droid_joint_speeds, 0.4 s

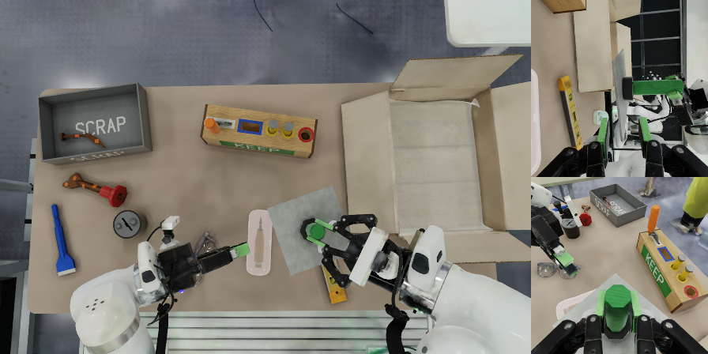R joints 15 -32 13 -149 84 144 -96, 418 -91 260, 37 79 -48, 91 -42 0, 29. L joints -21 -18 -5 -161 -128 119 66, 378 53 170, 34 -94 -9, -1 -10 99, 37. Camera 445 -2 904, 11 1 -99, 1 -100 -1

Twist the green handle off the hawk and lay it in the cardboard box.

[0.00, 0.00, 0.01, 0.00, 0.00, 0.01, 0.01, 1.00, -0.06, 0.15, -0.02, 0.04, -0.18, -0.13, 0.10, 0.58]
